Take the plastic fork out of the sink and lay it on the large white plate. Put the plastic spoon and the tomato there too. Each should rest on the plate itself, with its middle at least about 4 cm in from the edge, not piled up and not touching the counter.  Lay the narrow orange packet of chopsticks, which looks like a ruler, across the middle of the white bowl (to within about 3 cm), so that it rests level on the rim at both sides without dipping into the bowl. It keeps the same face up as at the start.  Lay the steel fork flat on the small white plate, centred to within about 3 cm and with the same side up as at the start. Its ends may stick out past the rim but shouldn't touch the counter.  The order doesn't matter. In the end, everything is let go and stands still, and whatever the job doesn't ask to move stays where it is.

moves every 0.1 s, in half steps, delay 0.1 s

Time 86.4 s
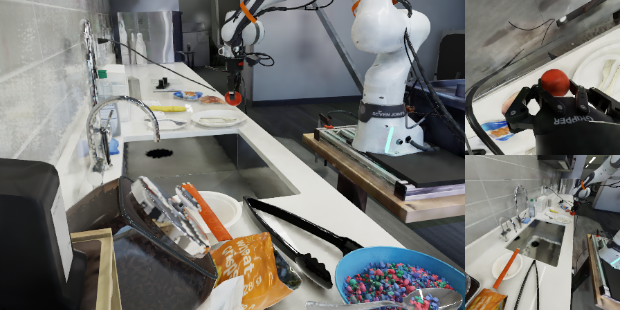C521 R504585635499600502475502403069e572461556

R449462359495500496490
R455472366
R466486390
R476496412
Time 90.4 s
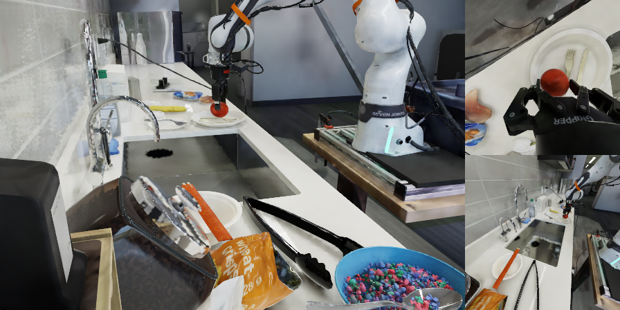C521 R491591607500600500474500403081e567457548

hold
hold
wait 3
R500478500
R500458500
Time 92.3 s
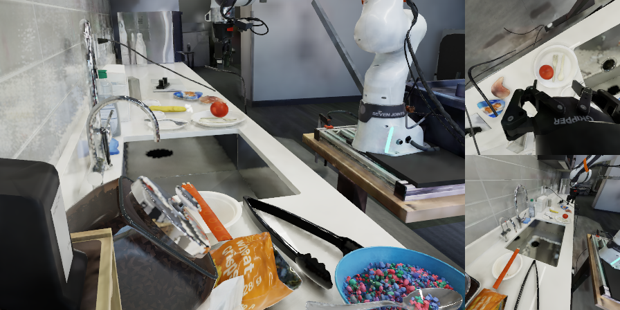C521 R495552603502600502474502403088e581441532

R496508492494498504500
R494506494494500504500
R493502496
R494502500
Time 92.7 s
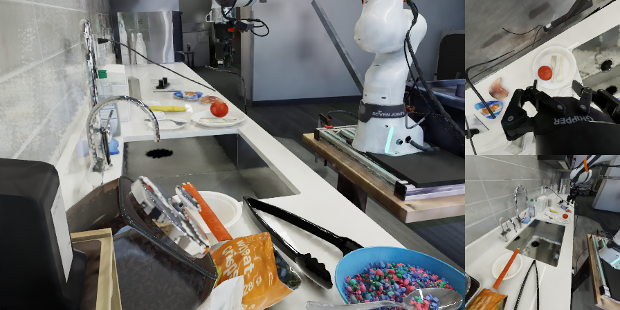C521 R495553602501600500475500403088e581441532

R494502500
R496502501
R495502503
R497502503
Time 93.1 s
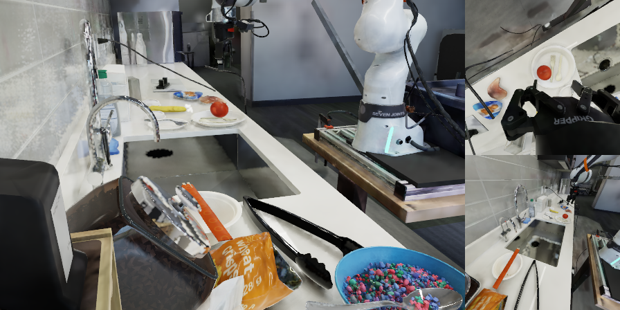C521 R495553601500600499475499403088e581441532

R497502503
R497502503
R497502503
R497502503
R497502503
R497502503
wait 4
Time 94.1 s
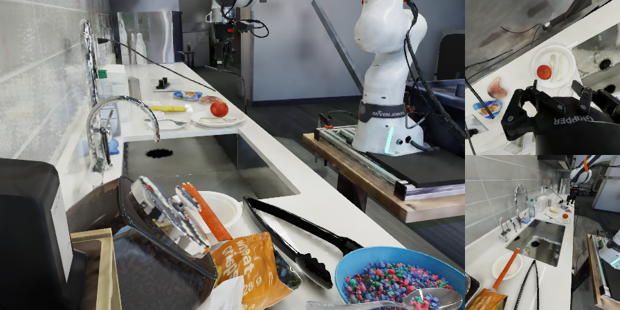C521 R495553602500600499475499403088e581441532

hold
hold
hold
hold
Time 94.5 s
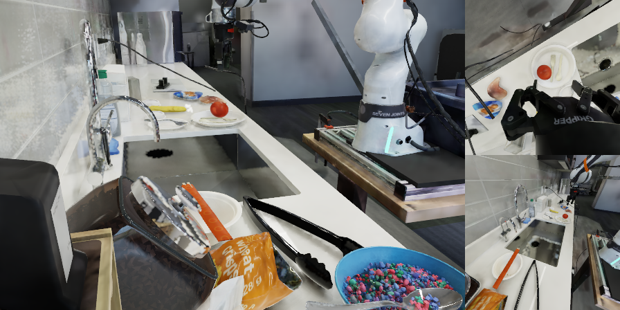C521 R495553602500600499475499403088e581441532

hold
hold
hold
hold
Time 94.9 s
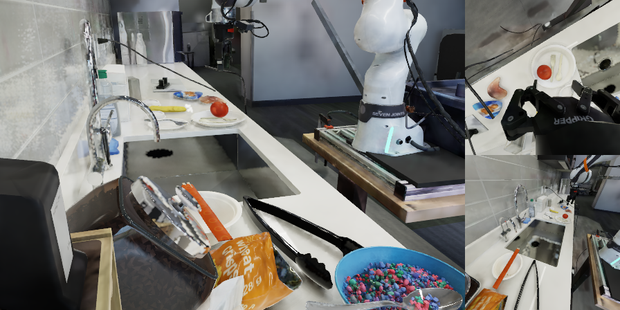C521 R495553602500600499475499403088e581441532

done
